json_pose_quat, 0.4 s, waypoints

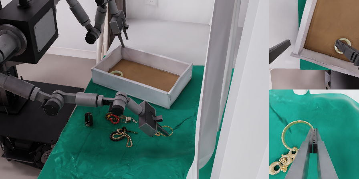R 749 -226 60, 66 16 -74, 23 -97 0, 2. L 393 401 165, 30 0 -95, 1 -100 1, 92. Camera 880 -1479 1275, -18 78 -61, 98 22 0
{"right": {"position": [0.749, -0.226, 0.060], "rotation": [0.043, -0.925, -0.106, -0.361], "gripper": 0.002}, "left": {"position": [0.393, 0.401, 0.165], "rotation": [0.003, 0.989, 0.007, 0.151], "gripper": 0.092}}

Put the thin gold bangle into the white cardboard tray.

{"right": {"position": [0.681, -0.047, 0.148], "rotation": [0.101, -0.894, -0.252, -0.357], "gripper": 0.000}, "left": {"rotation": [0.003, 0.989, 0.008, 0.150]}}
